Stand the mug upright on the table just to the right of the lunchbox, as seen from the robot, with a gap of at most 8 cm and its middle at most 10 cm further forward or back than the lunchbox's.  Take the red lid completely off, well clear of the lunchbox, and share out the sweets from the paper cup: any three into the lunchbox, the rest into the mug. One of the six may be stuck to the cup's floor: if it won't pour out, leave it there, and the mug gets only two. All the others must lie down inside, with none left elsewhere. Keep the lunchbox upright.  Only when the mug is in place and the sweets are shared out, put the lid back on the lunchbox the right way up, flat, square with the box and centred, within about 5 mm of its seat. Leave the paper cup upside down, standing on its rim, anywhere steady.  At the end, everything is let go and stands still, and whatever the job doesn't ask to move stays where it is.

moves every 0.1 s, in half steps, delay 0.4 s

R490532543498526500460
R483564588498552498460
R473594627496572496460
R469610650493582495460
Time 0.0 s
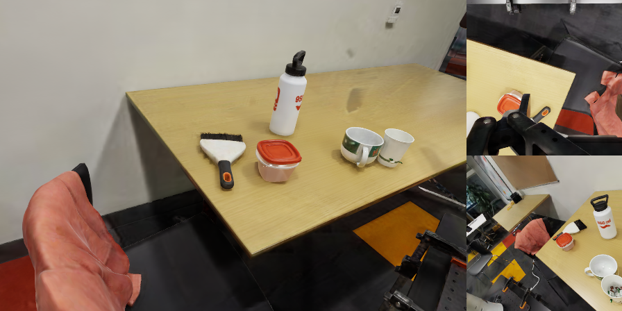C533 R569510344501599516434513426088e674456281

R464614657493586493460
R462612657493586493470
R458606655495586492480
R454602656495586492490
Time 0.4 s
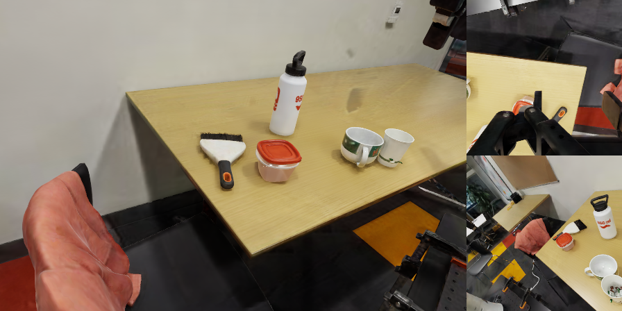C533 R568518355504599514418511444060e666452282

R452602656495586492500
R450604656493586495500
R450606658493586495500
R450606660493588495500
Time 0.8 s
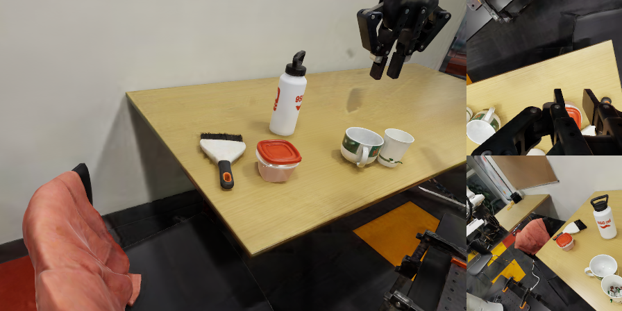C533 R565536376510599507402511484026e646443295

R450608662493588495500
R451608664494588497500
R451610666494588497500
R453610668495588494500
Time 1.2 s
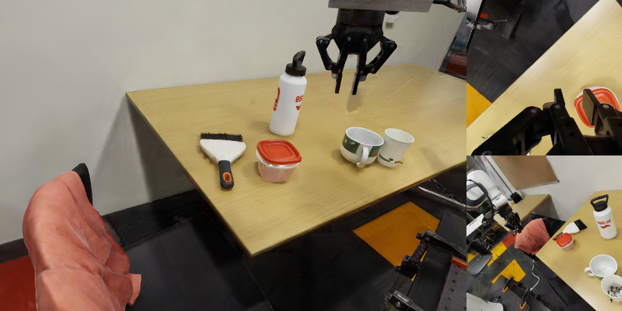C533 R560551397514599498405514527026e630441319

R455612668495586494500
R455612666495586494500
R455612649493576495500
R455612631494568497500
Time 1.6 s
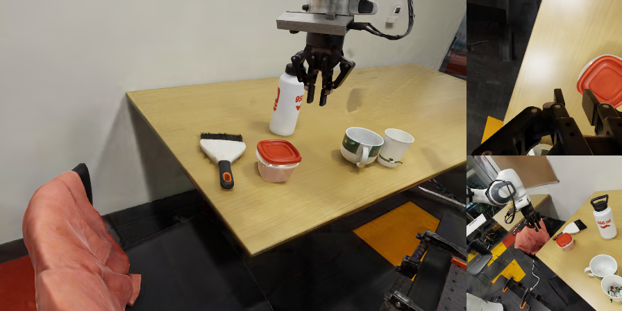C533 R555567419512599488426516565026e619450345

R456614597494546497500
R457614571494528497500
R464578542496516498500
R472540525496510498500
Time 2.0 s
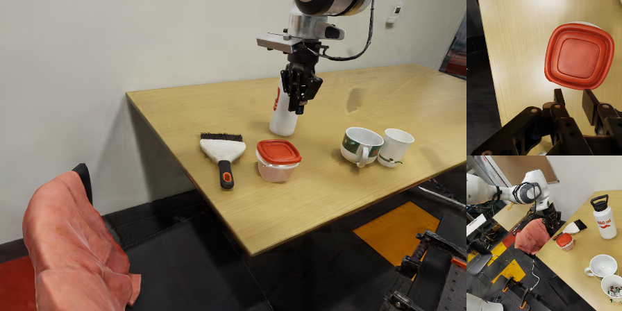C533 R551584441507598484459518589026e610466365

R482506516498506498500
R489488511
R493484507
R496486502
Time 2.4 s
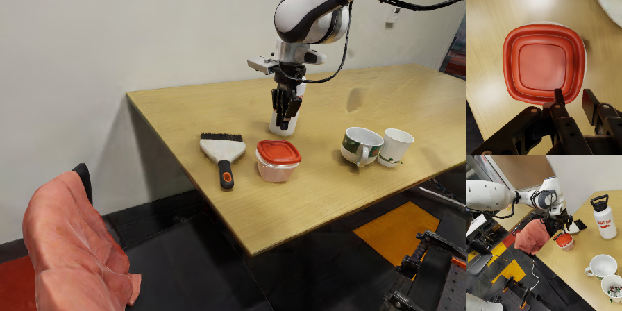C533 R547601451506598481472520594026e605481375

R498490500
R500492500
R500494498
R500494498
